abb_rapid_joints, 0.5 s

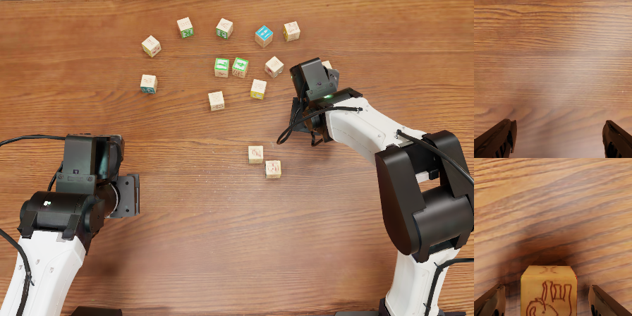R joints 18 117 72 -26 12 28, 431 -145 21, 39 -8 -92, -19 -98 1, 57. L joints -6 63 45 -49 -3 -6, 249 233 139, 40 0 -92, 0 -100 0, 55. Camera 29 28 909, 33 -1 -94, -2 -100 0
T_ROB_R: MoveAbsJ [18.1,116.9,72.1,-25.6,11.8,28.0], vmax, fine, tool0;
T_ROB_R: g_MoveTo 56.6;
T_ROB_L: MoveAbsJ [-5.6,63.0,45.3,-49.3,-3.2,-5.6], vmax, fine, tool0;
T_ROB_L: g_MoveTo 55.3;

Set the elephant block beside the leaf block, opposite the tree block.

T_ROB_R: MoveAbsJ [18.0,116.6,72.1,-25.5,11.7,27.4], vmax, fine, tool0;
T_ROB_R: g_MoveTo 17.6;
T_ROB_L: MoveAbsJ [-5.6,62.9,45.3,-49.2,-3.2,-5.7], vmax, fine, tool0;
T_ROB_L: g_MoveTo 56.1;
